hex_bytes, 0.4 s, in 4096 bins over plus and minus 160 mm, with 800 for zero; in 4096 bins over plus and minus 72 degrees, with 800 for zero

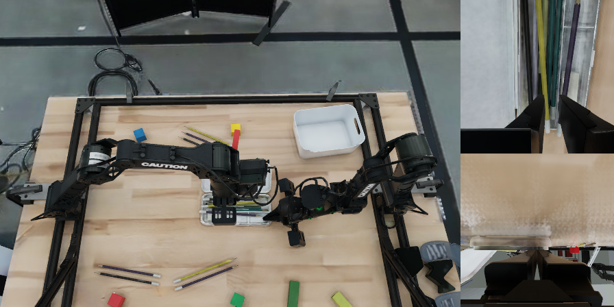R 101 1014 268, -87 49 -10, 11 0 -99, 0. L -17 944 309, 7 100 0, 1 0 -100, 11. Camera 1035, 0 91 42, 100 1 0

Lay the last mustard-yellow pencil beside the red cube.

802802801800800800FFF8A07CBA5980C7517B3DD3
